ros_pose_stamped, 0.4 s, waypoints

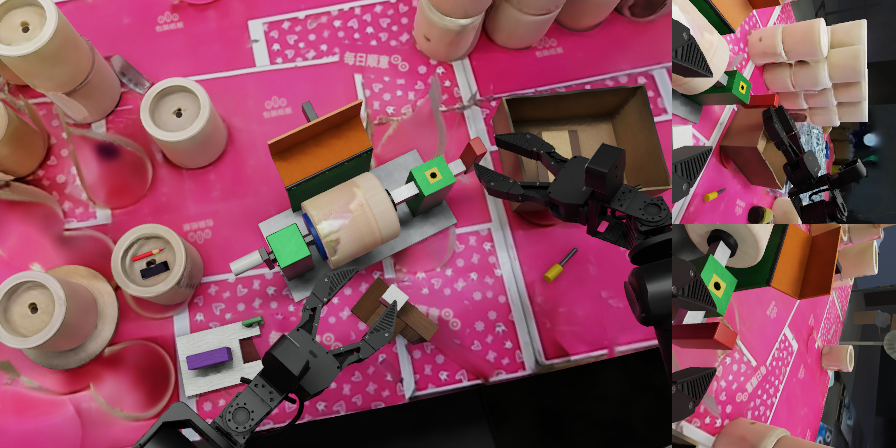R 466 -292 189, 70 54 -47, 61 -79 0, 55. L 298 -45 252, 53 -78 -33, -83 -55 -1, 65. Camera 213 28 1021, 24 -6 -97, -25 -97 0
right_pose: {position: {x: 0.4655, y: -0.2916, z: 0.1890}, orientation: {x: -0.811, y: -0.274, z: -0.489, w: 0.167}}
right_gripper: {position: 0.0552}
left_pose: {position: {x: 0.2978, y: -0.0452, z: 0.2515}, orientation: {x: 0.717, y: -0.389, z: 0.512, w: 0.268}}
left_gripper: {position: 0.0646}

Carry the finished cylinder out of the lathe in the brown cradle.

right_pose: {position: {x: 0.4655, y: -0.2917, z: 0.1890}, orientation: {x: -0.811, y: -0.273, z: -0.490, w: 0.167}}
right_gripper: {position: 0.0551}
left_pose: {position: {x: 0.2590, y: -0.0511, z: 0.2156}, orientation: {x: 0.720, y: -0.368, z: 0.522, w: 0.271}}
left_gripper: {position: 0.0637}
